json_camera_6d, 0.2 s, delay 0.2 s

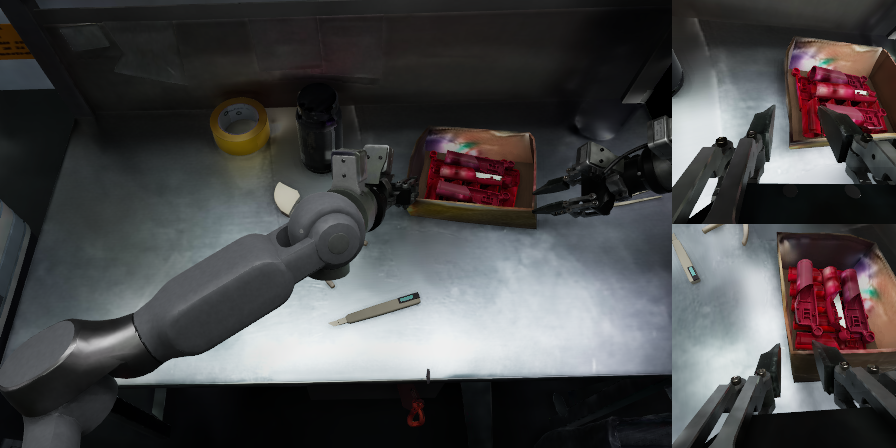R 337 -37 879, -60 21 77, 18 -91 38, 33. L 116 -78 912, 43 -30 85, 90 11 -42, 42. Camera 851, -3 -49 -87
{"right": {"position": [0.337, -0.037, 0.879], "rotation": [-0.779, -0.366, -0.509, 0.176, -0.907, 0.383], "gripper": 0.033}, "left": {"position": [0.116, -0.078, 0.912], "rotation": [-0.037, -0.948, -0.318, 0.903, 0.105, -0.418], "gripper": 0.042}}

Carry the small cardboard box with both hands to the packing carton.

{"right": {"position": [0.318, -0.027, 0.901], "rotation": [-0.780, -0.369, -0.506, 0.176, -0.904, 0.389], "gripper": 0.032}, "left": {"position": [0.133, -0.086, 0.957], "rotation": [-0.033, -0.950, -0.311, 0.905, 0.103, -0.413], "gripper": 0.041}}
